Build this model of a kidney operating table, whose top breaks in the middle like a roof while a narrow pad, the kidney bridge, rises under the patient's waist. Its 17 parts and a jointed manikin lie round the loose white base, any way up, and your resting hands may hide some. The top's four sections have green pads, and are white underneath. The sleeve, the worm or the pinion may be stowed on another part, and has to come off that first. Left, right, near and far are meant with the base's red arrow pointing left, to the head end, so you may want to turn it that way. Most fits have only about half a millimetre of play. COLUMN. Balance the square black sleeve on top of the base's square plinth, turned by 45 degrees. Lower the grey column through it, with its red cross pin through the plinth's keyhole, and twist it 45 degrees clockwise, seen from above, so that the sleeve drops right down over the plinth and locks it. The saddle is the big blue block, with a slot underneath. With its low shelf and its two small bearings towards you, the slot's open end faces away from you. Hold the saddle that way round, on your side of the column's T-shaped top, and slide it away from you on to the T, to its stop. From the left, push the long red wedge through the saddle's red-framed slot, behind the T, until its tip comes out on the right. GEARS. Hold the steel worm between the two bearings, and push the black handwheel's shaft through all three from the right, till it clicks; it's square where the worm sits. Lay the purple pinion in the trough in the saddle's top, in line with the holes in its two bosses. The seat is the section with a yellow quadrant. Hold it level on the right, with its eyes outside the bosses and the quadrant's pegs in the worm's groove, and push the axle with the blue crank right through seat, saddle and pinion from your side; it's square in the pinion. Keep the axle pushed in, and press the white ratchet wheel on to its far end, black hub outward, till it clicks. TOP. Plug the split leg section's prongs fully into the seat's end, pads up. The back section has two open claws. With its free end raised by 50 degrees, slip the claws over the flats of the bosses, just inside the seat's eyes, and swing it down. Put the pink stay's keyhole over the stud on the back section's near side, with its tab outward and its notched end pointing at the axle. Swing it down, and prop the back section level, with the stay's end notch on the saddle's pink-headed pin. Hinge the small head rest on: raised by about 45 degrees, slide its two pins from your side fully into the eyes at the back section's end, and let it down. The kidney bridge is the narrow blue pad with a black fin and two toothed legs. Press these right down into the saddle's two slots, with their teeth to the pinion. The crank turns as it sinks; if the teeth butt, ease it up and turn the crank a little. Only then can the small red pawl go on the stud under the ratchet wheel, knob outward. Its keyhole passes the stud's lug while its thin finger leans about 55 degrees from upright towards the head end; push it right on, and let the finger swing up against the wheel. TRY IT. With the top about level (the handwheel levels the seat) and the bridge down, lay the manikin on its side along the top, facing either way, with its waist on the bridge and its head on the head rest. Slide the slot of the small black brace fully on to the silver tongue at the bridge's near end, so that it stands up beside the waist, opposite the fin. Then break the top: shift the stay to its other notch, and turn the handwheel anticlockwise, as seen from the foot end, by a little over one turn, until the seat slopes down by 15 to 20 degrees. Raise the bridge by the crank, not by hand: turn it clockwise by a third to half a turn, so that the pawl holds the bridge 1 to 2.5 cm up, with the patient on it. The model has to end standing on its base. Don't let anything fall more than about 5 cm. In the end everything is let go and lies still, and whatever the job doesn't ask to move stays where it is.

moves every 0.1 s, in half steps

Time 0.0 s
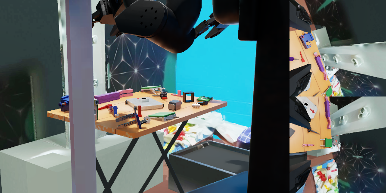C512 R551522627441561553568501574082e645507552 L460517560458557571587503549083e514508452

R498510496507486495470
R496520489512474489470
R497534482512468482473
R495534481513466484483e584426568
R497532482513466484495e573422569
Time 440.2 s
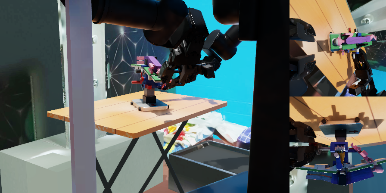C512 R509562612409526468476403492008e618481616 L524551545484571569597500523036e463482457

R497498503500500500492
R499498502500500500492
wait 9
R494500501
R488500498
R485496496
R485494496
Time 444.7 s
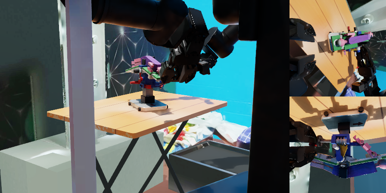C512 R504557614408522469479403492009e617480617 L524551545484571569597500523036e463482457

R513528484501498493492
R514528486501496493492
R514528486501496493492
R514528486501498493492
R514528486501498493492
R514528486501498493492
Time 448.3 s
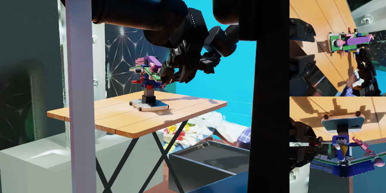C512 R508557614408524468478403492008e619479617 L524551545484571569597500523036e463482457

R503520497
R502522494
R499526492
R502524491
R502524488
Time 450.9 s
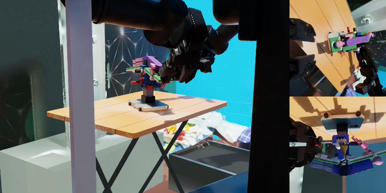C512 R505556613412523458479403490009e610479618 L524551545484571569597500523036e464483457

R503506497
R503504497
R503504497
R503504497
R503504497
R503504497
R503504497
R503504497
R501504498
R501504498
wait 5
L489520520507500501484
L480542538513500500484
L475550544514498501487
L474546548513500503495
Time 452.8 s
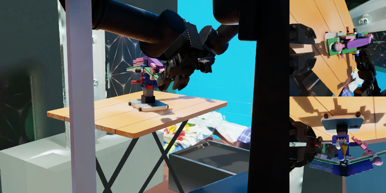C512 R506557613412523458479403490009e610479618 L521559552484565574597499523021e465485459

L473542553515502504500
L471538556517500504500
L471534559519502505500
L471534559519504505500
L471530556519504505500e521528512
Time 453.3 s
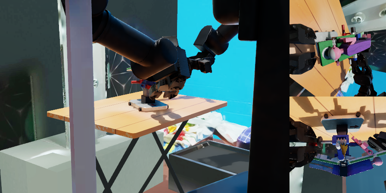C512 R506557613412523458479403490009e610479618 L514568566484552584598499520021e468491464

L482518535512502504500e517518504
L489512527507502503500
L489510532510504503500
L485510534510504503500
L487508528509504502500
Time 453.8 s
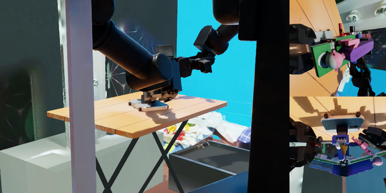C512 R506557613412523458479403490008e610479618 L511572573485545588599500517021e470494467

L491504524507502503500
L493502515
L497502513
L498506512
L499506514
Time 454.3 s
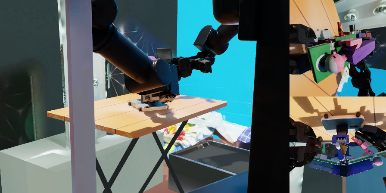C512 R506557613412523458479403490008e610479618 L509574576485542589599501516021e472496469

L497508513
L497508513
L498504512
L499500507
L499498504
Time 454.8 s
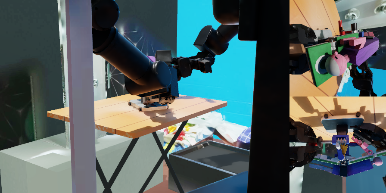C512 R506557613412523458479403490008e610479618 L509575578485542589599501516021e473497470

L499498504
L499498504
L499498504
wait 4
L500502500
L500506500
L500508500
L501508498
L501510496
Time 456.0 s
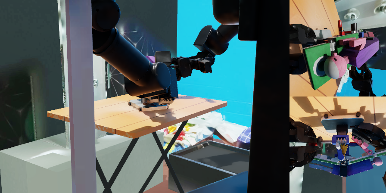C512 R506557613412523458479403490008e610479618 L509575579485541590599500516021e473498471

L501512496
L502512494
L502512491
L502512491
L502512491
L500512490
L500512490
L502510491
L500510490
R504500498500502500492 L500514490
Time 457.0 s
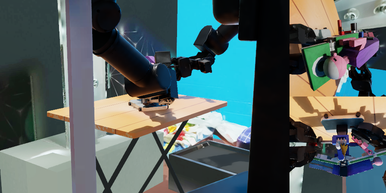C512 R506557613412523458479403490008e611479618 L509575580485541590599500516021e474498471

R507500498500506500492 L502516491
R508500499500506500492 L500514490
R507496498500506500492 L500514490
R502492501 L502514488
R502496501 L502514488
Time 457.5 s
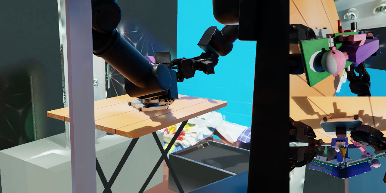C512 R508558613411525462477403490009e615479618 L509575580485540590599500516021e474498471

R500500503 L502514488
R502502501 L502514488
R502504501 L502514488
R500504500 L502514488
R498506499 L502514488
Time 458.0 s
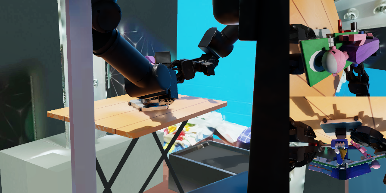C512 R508559613411524462478403490009e615480617 L509575580485540590599500516021e474498471

R498506499 L502514488
L502514488
L502514488
L502514488
L502514488
L502514488
L502514488
L502514488
L502514488
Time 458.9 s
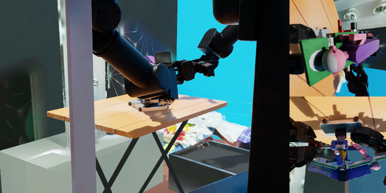C512 R508560613411524462478403490009e614480617 L509575580485540590599500516021e474498471

R496502499 L502514488
R493506497 L502514488
R490506497 L502514488
R490504497 L502514488
R487502497499498502492 L502514488
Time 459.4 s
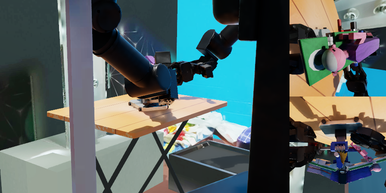C512 R506561612411524462478403490009e612481616 L509575580485540590599500516021e474498471

R487502497 L502514488
R487500497500498500492 L502514488
R487498497500496500492 L502514488
R487498497 L502514488
R487496497 L502514488
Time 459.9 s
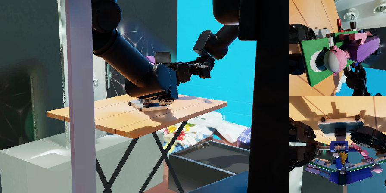C512 R504562611411523460479403490008e608482616 L509575580485540590599500516021e474498471

R487494497 L502514488
R487492497 L502514488
R487488497 L502514488
R488484498 L502514488
R491486498 L502514488
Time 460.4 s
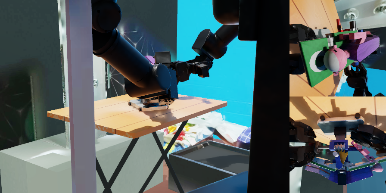C512 R503561611412524460478403490008e608482616 L509575580485540590599500516021e474498471

R491488498 L502514488
R492490501 L502514488
R492490501 L502514488
R492490501 L502514488
R492490501 L502514488
R492490501 L502514488
R494492501 L502514488
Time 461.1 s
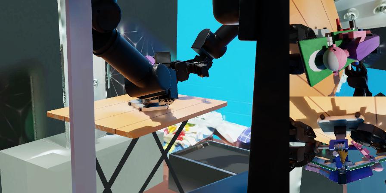C512 R502561610412524460478403490009e608482616 L509575580485540590599500516021e474498471

R496494502 L502514488
R497494500 L502514488
R497496500 L502514488
R499496502 L502514488
L502514488
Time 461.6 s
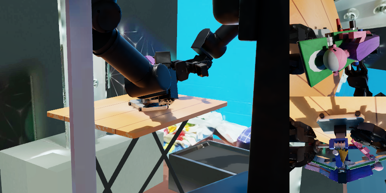C512 R502560610412524459478403490009e608482616 L509575580485540590599500516021e474498471

L502514488
L502514488
L502514488
L502514488
L502514488
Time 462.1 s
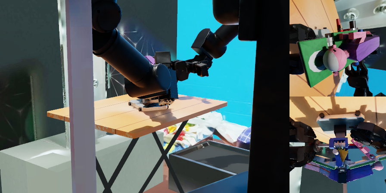C512 R502560610412524459478403490008e608481616 L509575580485540590599500516021e474498471

L502514488
L502514488
L502514488
L502514488
L502514488
R499500502500500500514 L501506493497500500500
R499500502500500500508 L501498496500500500500
R523494513500500500506 L508496481
R550488527 L515494466
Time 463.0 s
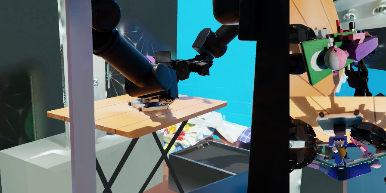C512 R504558611412523459479403491015e610481617 L509574578485540590599500517021e474498470

R565488521505500504508 L527496447
R564488503505498509508 L531496435
R563490473508496519506 L534496429
R561492459510496526500 L534494429
R547498458507496521500 L528496446
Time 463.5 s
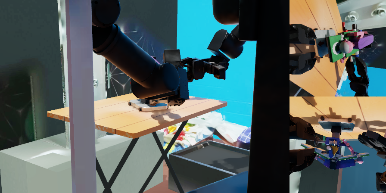C512 R518554610410513459493401484021e623479617 L515572566485540590599500517021e474496464

R545498460507498521500 L528494446498502499529e510492462
R552492457510498526500 L529488436500500500529e511490458
R549498462508498519500 L524492442498500499523
R525502482502498507500 L525488446498500499509
R507502498 L525482446
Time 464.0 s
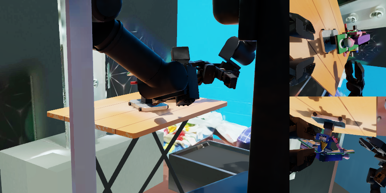C512 R528552601410500457510403479021e630481613 L521569552485540591599500517049e475494456

R502504501 L529486444
R502504501 L518492465
R502504501 L514494473
R503504503 L513490474
R503504503 L514492470
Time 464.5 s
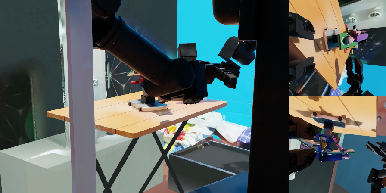C512 R528552601410500457510403479021e630481613 L525566545485540590599500517049e476492452

R502504501 L513492474
R502504501 L510494478
R503504503 L509496482
R503504503 L508496483
R502504501 L508496483
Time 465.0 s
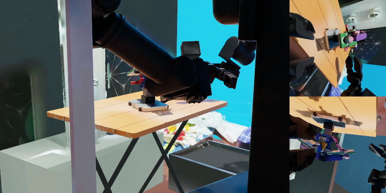C512 R528552601410500457510403479021e630481613 L526565542485540590599500517049e476491450

R502504501 L509496482
R503504503 L507496485
R503504503 L506498489
R502504501 L503500493
R502504501 L502500494
R503504503 L502500494
R503504503 L502500494
R502504501 L502500494
R502504501 L502500494
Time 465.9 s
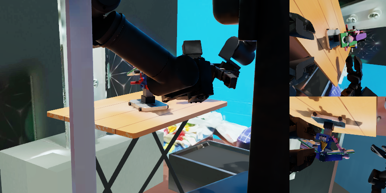C512 R528552601410500457510403479021e630481613 L527564539485540590599500516049e476491450

R503504503
R503504503
R502504501
R502504501
R503504503
R503504503
R502504501
R502504501
R503504503
R503504503
R502504501
R502504501
R503504503
R503504503
R502504501
R502504501
R503504503
R503504503
R488506496
R476508491
R473506492502502501500
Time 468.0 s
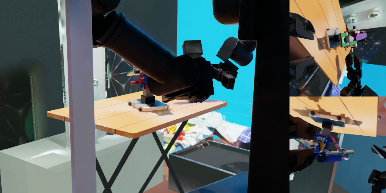C512 R525553600410500457510403479021e628482613 L528564539485540590599500516049e476491449

R480504497
R484506497
R487504497
R493504499
R494504501
